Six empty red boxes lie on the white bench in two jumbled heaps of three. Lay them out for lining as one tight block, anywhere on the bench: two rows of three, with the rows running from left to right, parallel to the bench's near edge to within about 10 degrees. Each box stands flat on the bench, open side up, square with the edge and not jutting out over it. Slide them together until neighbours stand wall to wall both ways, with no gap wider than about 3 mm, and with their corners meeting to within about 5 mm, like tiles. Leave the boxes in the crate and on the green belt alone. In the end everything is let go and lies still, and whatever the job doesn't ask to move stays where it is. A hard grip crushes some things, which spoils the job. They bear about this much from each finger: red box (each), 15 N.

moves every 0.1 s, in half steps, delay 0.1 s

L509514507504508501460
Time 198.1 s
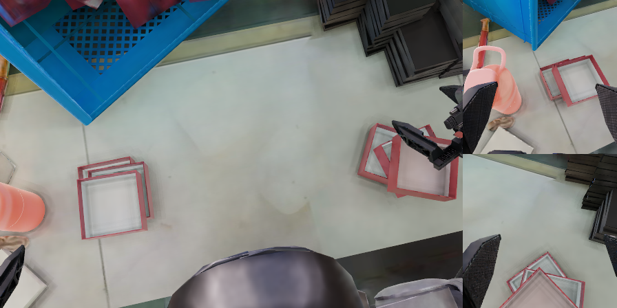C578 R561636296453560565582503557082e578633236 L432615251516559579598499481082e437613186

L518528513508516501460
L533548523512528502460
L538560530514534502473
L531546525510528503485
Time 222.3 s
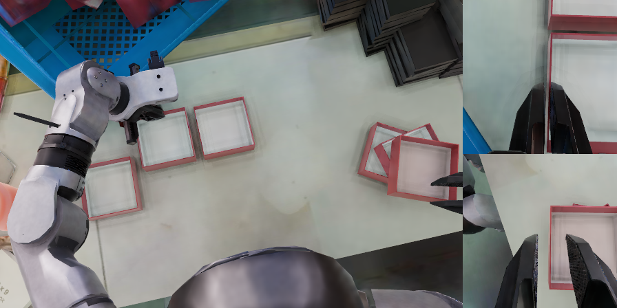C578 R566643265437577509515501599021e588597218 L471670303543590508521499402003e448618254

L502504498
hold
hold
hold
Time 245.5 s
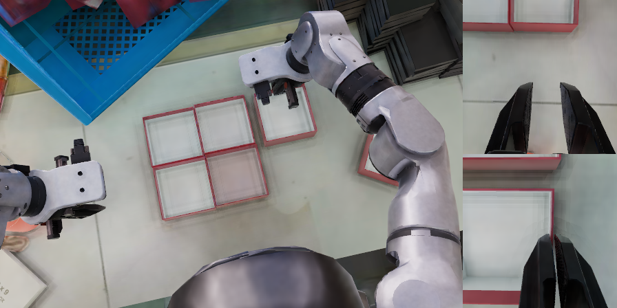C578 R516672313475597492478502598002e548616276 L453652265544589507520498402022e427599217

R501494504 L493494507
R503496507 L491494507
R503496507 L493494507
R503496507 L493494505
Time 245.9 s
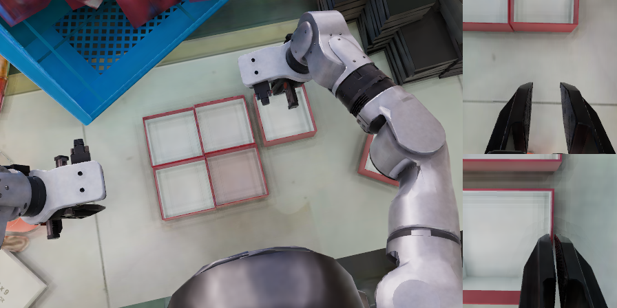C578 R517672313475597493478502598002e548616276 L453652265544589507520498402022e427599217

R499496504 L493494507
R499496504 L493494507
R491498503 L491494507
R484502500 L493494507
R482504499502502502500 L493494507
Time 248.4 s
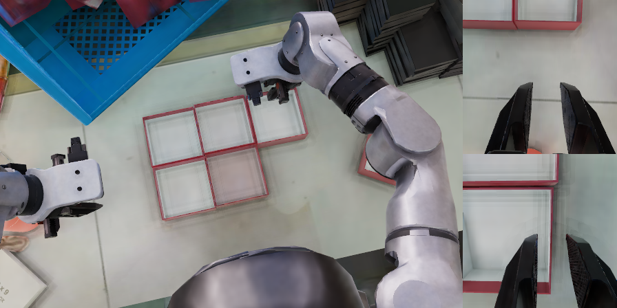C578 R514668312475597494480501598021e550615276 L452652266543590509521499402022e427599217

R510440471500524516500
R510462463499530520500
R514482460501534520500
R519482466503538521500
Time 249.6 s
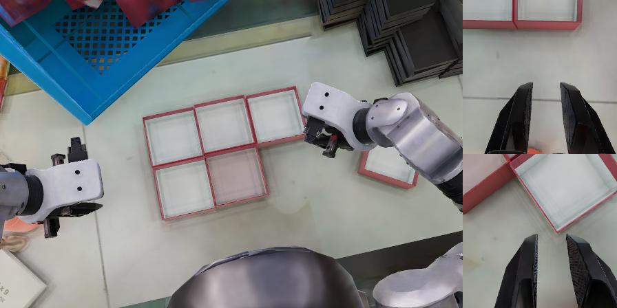C578 R532662290453586519543504590021e580621251 L452652266543590509521499402022e427599217

R538478488515514508500
R538478490513506506500
R551484481511502506500
R548494479506502503500
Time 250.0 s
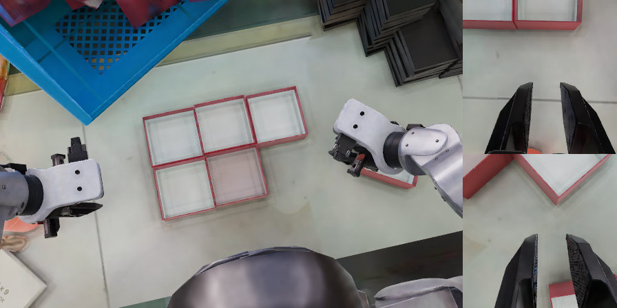C578 R541661283451584524550504587021e585620238 L452652266543590509521499402022e427599217

R550488489510492500500
R552490488507486497500
R564498481503484496500
R544494492505488497500
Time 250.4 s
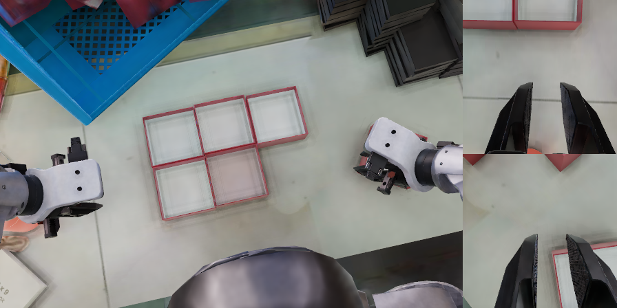C578 R550660280449583523545503589021e588616229 L452652266543590509521499402022e427599217

R537496495505488497500
R534498491503490496500
R536502489501492496500
R531500493501492496500
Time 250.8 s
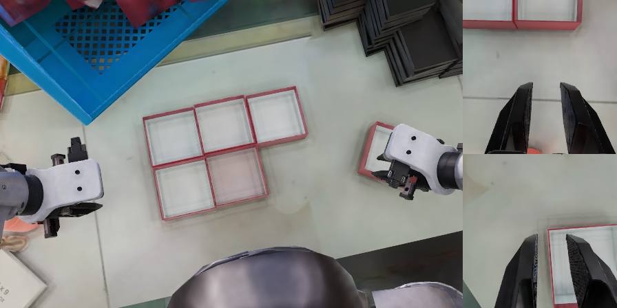C578 R555660278449583520539502592021e588614225 L452652266543590509521499402022e427599217

R525500494501494496500
R519500495
R517500494500496498500
R517500494
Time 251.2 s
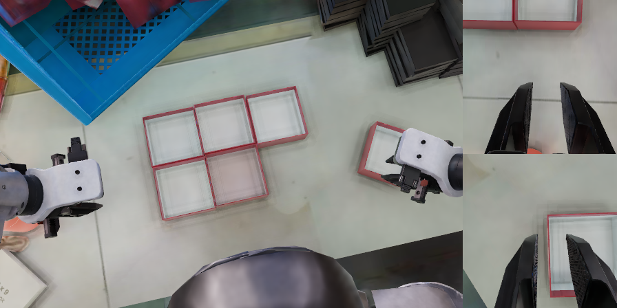C578 R558660277449584519535501594021e588613224 L452652266543590509521499402022e427599217

R519502493500498498500
R519502493499498496500
R519502495
R515500496
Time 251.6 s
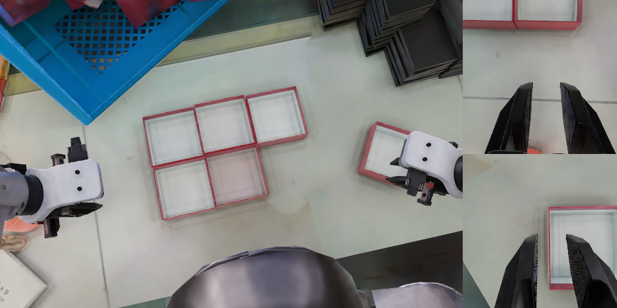C578 R560661276449584517534501594021e588613224 L452652266543590509521499402022e427599217

R510500498
R507500497
R507500497
R507500497
R507500497
R506498499
R506498499
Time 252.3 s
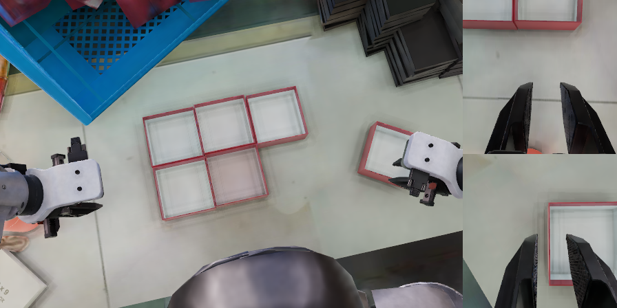C578 R560661276449584517534501594021e588613224 L452652266543590509521499402022e427599217

R504500499
R504500499
R504500499
R504500499
R504500499
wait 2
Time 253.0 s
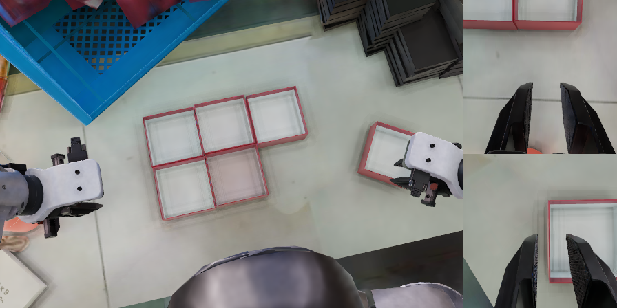C578 R561661276450585517534501594021e588613223 L452652266543590509521499402022e427599217

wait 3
R500518500500498500500
R500538500
R498552500502498500500
R496556497
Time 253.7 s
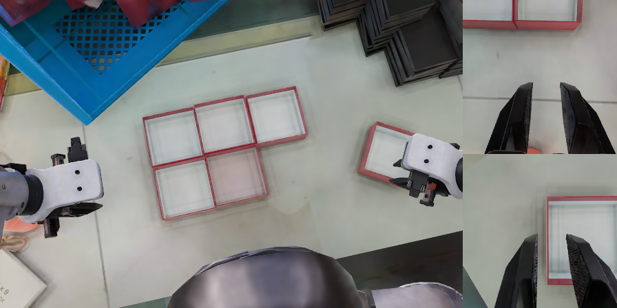C578 R561665276450585517533500594021e588614224 L452652266543590509521499402022e427599217

R496548497
R496540497
R496524497498498502483
R496512499498498502483
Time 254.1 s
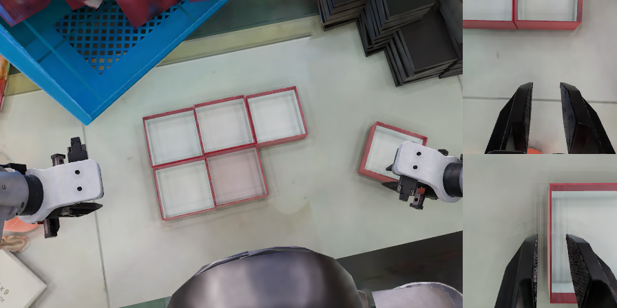C578 R561672276450585517533500594012e587618224 L452652266543590509521499402022e427599217

R496504499500498502493
R496502499
R496502497
R496502497
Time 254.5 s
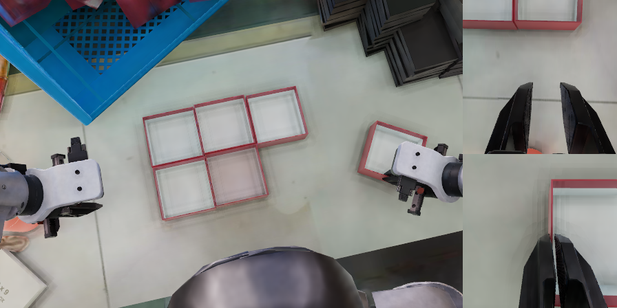C578 R561672276450585517532500595002e587618225 L452652266543590509521499402022e427599217

R494502497
R496502497
R496502497502500498500
R494502497506500499500
R494502497512500498500
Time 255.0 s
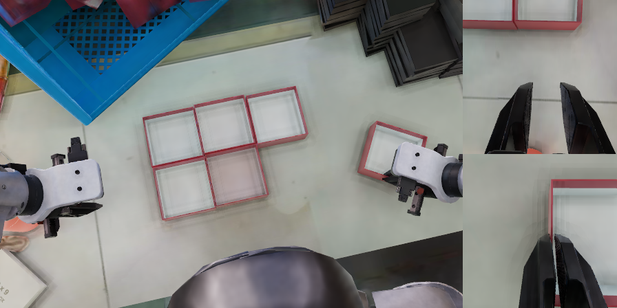C578 R561672276450585518532498595002e587618224 L452652266543590509521499402022e427599217

R494500499512500498500
R494478501504500501500
R492454501491498503500
R466448495489488504500
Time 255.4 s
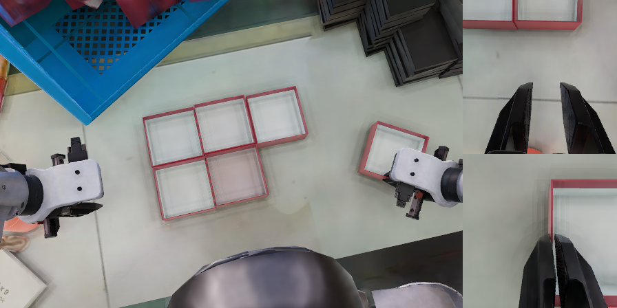C578 R561670275452585520531496595002e587617223 L452652266543590509521499402022e427599217

R437456488491476505500
R442474485493478505500
R436482484495474503500
R428490479495470503500
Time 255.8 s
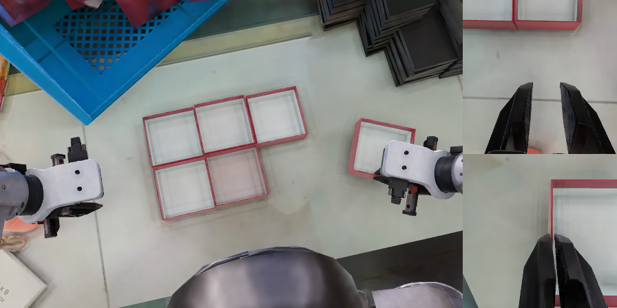C578 R553663274449585511519499598002e588614227 L452652266543590509521499402022e427599217

R434492482498472502500
R433494478498472502500
R427494475496470501500
R435494478496474501500
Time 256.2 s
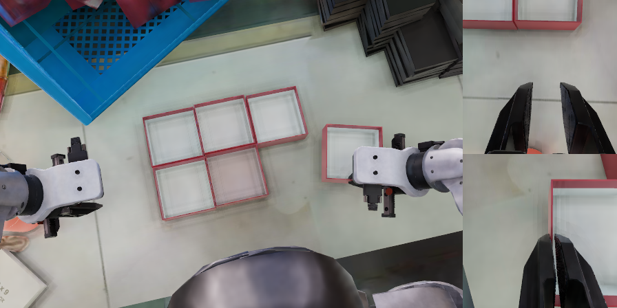C578 R540661273447585502500498600002e588614233 L452652266543590509521499402022e427599217

R437502472494474501500
R439508473494474499500
R441508475496474499500
R463524478494482499500
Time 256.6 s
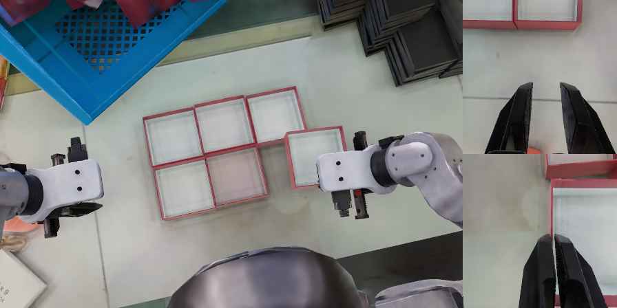C578 R529660270447584493483498599002e586616241 L452652266543590509521499402022e427599217

R480536483494490499500
R489536490498494500500
R488528496
R490520499
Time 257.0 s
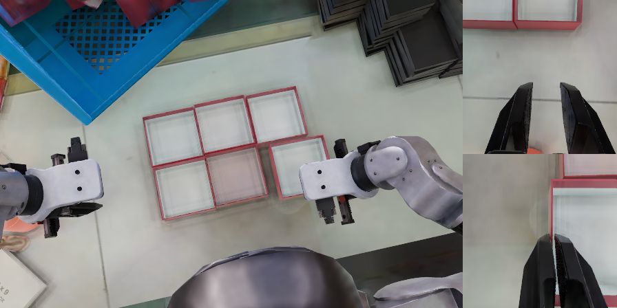C578 R527666268448584488480501598002e584619244 L452652266543590509521499402022e427599217

R490512499
R492510499
R492510499
R494512499
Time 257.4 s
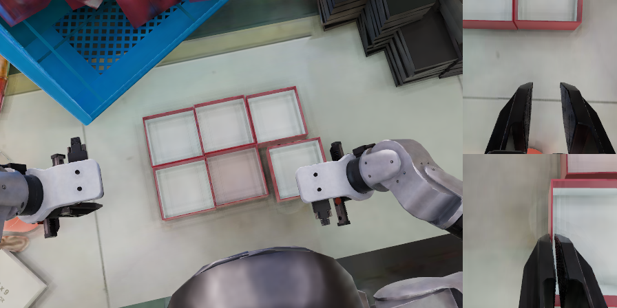C578 R527668268448585488480501598002e584620244 L452652266543590509521499402022e427599217

R494512499
R494512499
R494508497
R494504497
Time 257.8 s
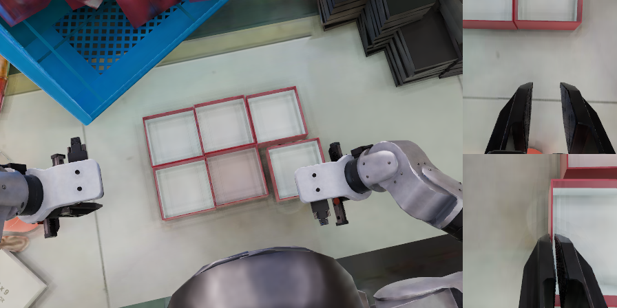C578 R527670268448585489480501598002e583621244 L452652266543590509521499402022e427599217

R494502497
R492502497
R492500497
R492500497
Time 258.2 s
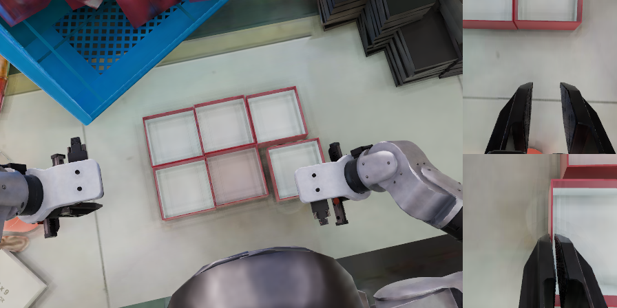C578 R527670268448585488479501598002e583621244 L452652266543590509521499402022e427599217

R494500497
R494500497
R494498497
R494498497
R494500497
R494500497
R494500497
R494500497
R494498497
R494498497
R494498499
R496498499
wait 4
R495502507
R492506515
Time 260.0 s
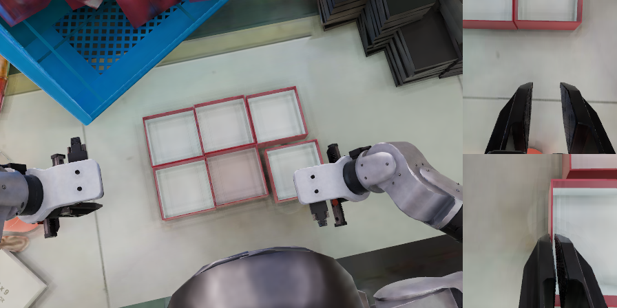C578 R526670268447584488479500598002e583622244 L452652266543590509521499402022e427599217

R491508517
R494510513
R493508509
R493508507499502496500
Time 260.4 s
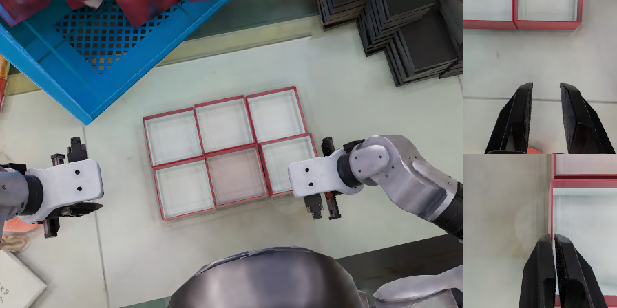C578 R524671271447584489478500598002e581623246 L452652266543590509521499402022e427599217

R493506503
R496506499
R496504497
R496502499
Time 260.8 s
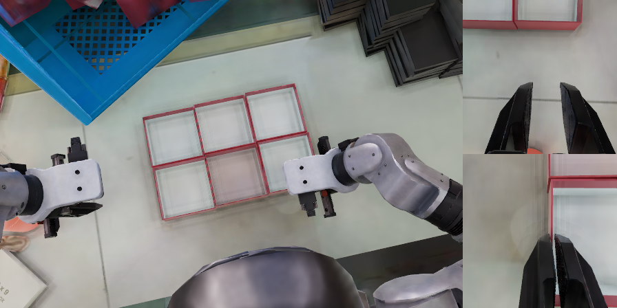C578 R523672271449585488479501598002e580624247 L452652266543590509521499402022e427599217

hold
hold
R498500500500500500519
R500500500500500500519
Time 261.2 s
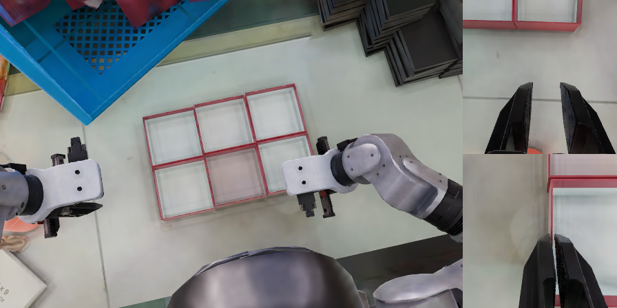C578 R523672271449585488479501598009e580625248 L452652266543590509521499402022e427599217

R500500502502498500512
hold
hold
hold
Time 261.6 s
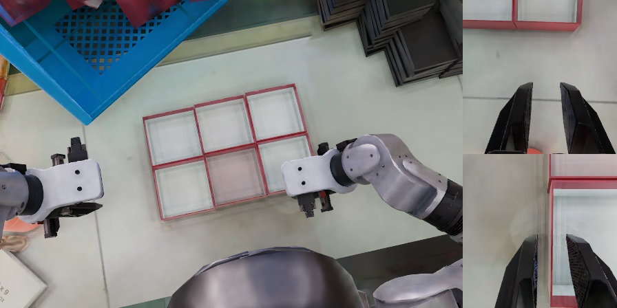C578 R523672271449585488479501598021e580625248 L452652266543590509521499402022e427599217

hold
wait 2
R500478500
R500456500
R511428506498506502500
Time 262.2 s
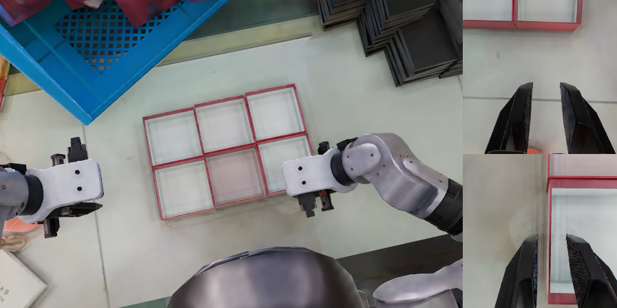C578 R523670271449585489478499598021e581623248 L452652266543590509521499402022e427599217

R525414512497510504500
R545432525497518508500
R555456535497524510500
R558472543500524512500
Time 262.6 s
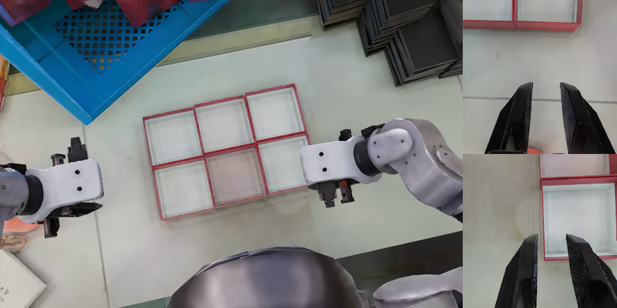C578 R530659274447584491487502599021e584617246 L452652266543590509521499402022e427599217

R560472547502524510500
R558474545502524510500
R553476540503522509500e505500483
R540482530503516507500
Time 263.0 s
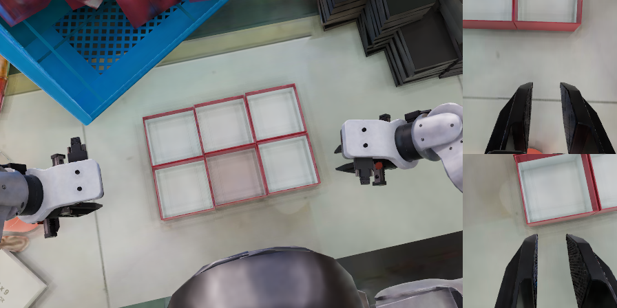C578 R540656281442581499501502600021e586615241 L452652266543590509521499402022e427599217

R535486525503512505500
R531490523502512502500
R528490518499512504500
R524492516499510504500
